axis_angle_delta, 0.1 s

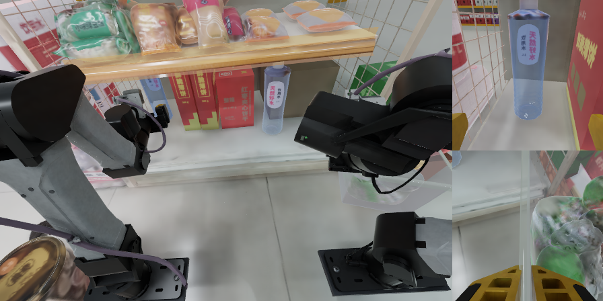R 168 -214 184, 63 -33 -70, -32 -93 15, 5. L 436 299 169, 99 15 -1, 15 -99 0, 91. Camera -94 20 481, 71 5 -70, -3 -100 -9

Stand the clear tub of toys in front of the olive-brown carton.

right position: 1.5 3.1 1.0; rotation: -0.10 -0.29 0.95 13.7; gripper: 0.0
left position: 6.2 0.8 -0.3; rotation: 0.00 0.03 -1.00 2.2; gripper: 9.1
